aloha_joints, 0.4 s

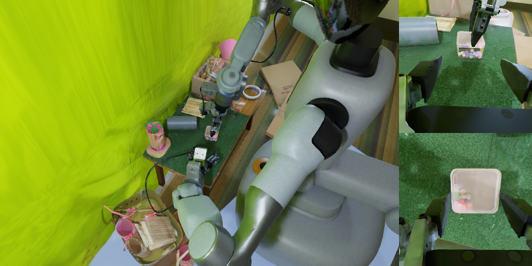R joints 32 62 -89 113 150 -12 60, 366 -31 43, 16 6 -98, 29 -96 -1, 58. L joints 25 -22 53 -99 -47 -24 27, 345 76 60, 25 -92 -31, -97 -26 0, 70. Camera 21 735 1042, 30 -56 -77, -88 -47 0
[0.429, -0.390, 0.926, -1.736, -0.814, -0.423, 0.469, 0.76, 0.566, 1.083, -1.545, 1.979, 2.623, -0.204, 1.050, 0.63]

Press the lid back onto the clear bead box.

[0.429, -0.390, 0.926, -1.736, -0.814, -0.423, 0.469, 0.76, 0.536, 1.074, -1.529, 1.973, 2.605, -0.212, 1.060, 0.78]
